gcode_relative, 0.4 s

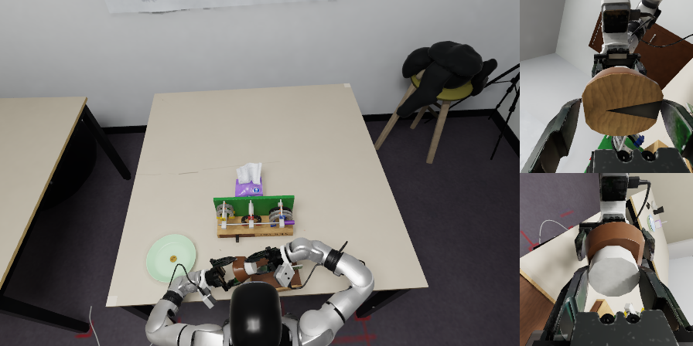R 206 18 219, -10 92 -37, 43 38 82, 46. L 204 57 207, 10 -92 37, -43 -38 -82, 81. Camera -88 2 1150, 57 -3 -82, -7 -100 -1

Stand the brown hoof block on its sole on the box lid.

T1 G91 G1 X0.0 Y0.0 Z0.0 A0.0 B0.0 C0.0 S0.1
T2 G91 G1 X-2.9 Y31.1 Z-12.9 A0.0 B0.0 C0.0 S81.8
